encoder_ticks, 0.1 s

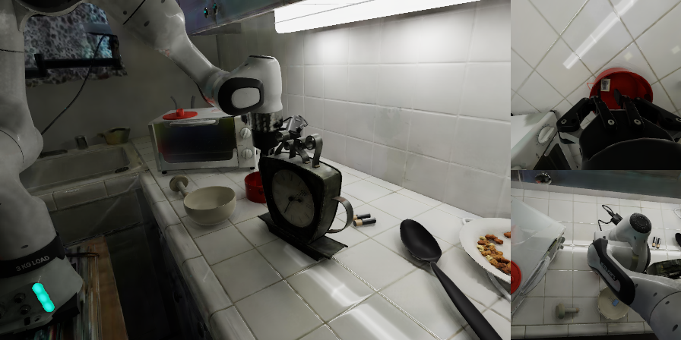R joints -18 17 15 -121 1 140 -141, 587 -22 33, 6 8 -100, -68 -73 -10, 36. Camera 170 -694 381, 45 81 -37, 86 -51 -8
1839,2237,2218,672,2057,3642,439,36

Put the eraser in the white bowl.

1840,2250,2216,667,2053,3659,445,36
